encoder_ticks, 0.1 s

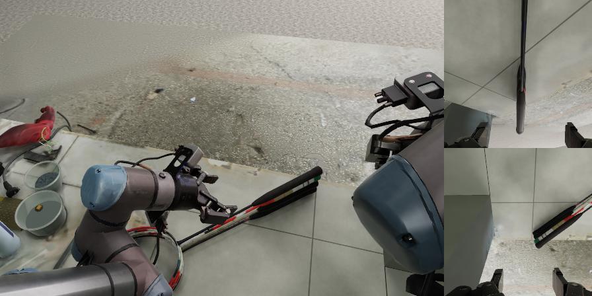R joints 44 -127 109 -94 -70 -41, 376 -265 435, 49 -1 -87, 1 100 -1, 60. L joints 56 -97 151 -194 -102 11, 413 20 188, 51 -59 -62, 76 65 0, 87. Camera 13 -71 835, 63 15 -76, 24 -97 0
2548,609,3293,973,1255,1581,60,2690,941,3764,-155,888,2170,87

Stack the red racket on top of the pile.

2548,609,3293,973,1255,1581,60,2706,751,3728,72,876,2181,87
